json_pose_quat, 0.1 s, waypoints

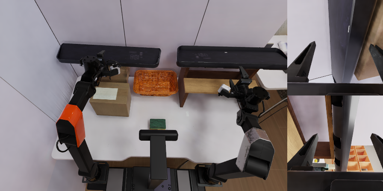R 413 -408 307, 100 0 0, 0 0 100, 92. L 494 265 316, 95 -8 -29, -29 0 -96, 93. Camera -111 40 901, 55 2 -84, 2 -100 -1
{"right": {"position": [0.413, -0.408, 0.307], "rotation": [0.500, 0.501, 0.499, 0.501], "gripper": 0.092}, "left": {"position": [0.494, 0.265, 0.316], "rotation": [0.397, -0.551, 0.583, -0.446], "gripper": 0.093}}

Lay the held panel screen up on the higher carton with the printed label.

{"right": {"position": [0.413, -0.407, 0.307], "rotation": [0.499, 0.502, 0.499, 0.501], "gripper": 0.094}, "left": {"position": [0.445, 0.254, 0.316], "rotation": [0.391, -0.554, 0.596, -0.431], "gripper": 0.094}}
